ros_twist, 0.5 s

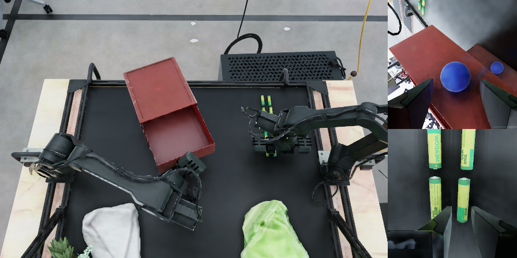R 77 -279 21, 0 1 -100, 0 -100 -1, 19. L -22 32 191, 77 -32 -56, -27 63 -73, 45. Camera -309 -5 1037, 42 1 -91, 1 -100 -1

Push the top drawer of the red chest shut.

right_twist: {linear: {x: 0.010, y: 0.024, z: 0.046}, angular: {x: 0.06, y: 0.00, z: 0.00}}
right_gripper: {position: 0.019}
left_twist: {linear: {x: 0.051, y: 0.016, z: -0.006}, angular: {x: 0.00, y: 0.00, z: 0.00}}
left_gripper: {position: 0.046}
